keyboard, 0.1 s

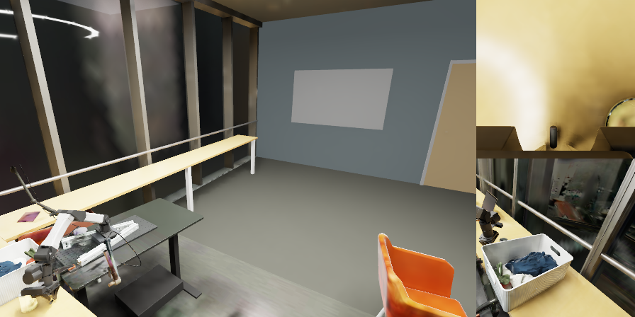R -963 1076 1014, 4 96 -27, -99 1 -12, 24. Camera 1090, 0 30 95, 100 0 0

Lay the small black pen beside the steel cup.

> r4 w9 i1
